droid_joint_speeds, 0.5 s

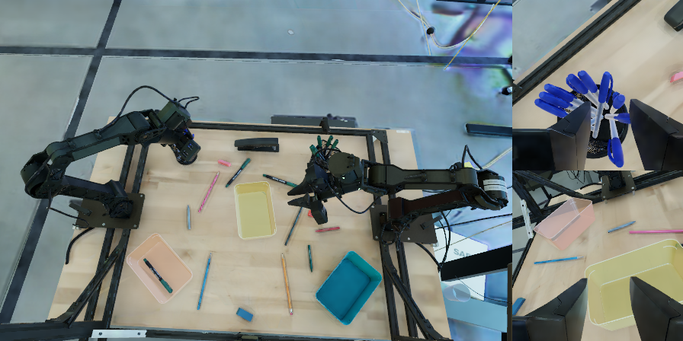R joints -7 63 40 -6 -15 12, 3 -105 216, -14 87 -48, 95 -2 -31, 28. L joints 40 71 55 -46 -13 -6, 218 252 168, 47 -20 -86, -62 -77 -16, 27. Camera -298 -6 1039, 42 1 -91, 5 -100 1

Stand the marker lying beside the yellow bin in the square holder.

[0.00, 0.00, 0.00, 0.00, 0.00, 0.00, 0.64, -0.10, 0.33, 0.33, -0.06, 0.15, 0.27, 0.67]
